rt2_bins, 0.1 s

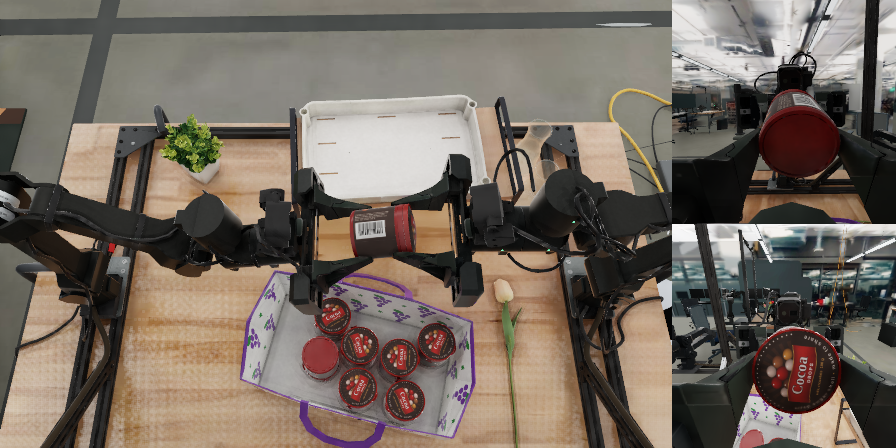R -28 -70 392, 0 100 -1, 100 0 0, 65. L -28 -24 377, 0 -97 25, -100 0 -1, 65. Camera -301 1 1025, 41 1 -91, 1 -100 -1

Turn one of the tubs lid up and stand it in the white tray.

0 128 128 128 128 128 128 93 128 128 128 128 128 128 91
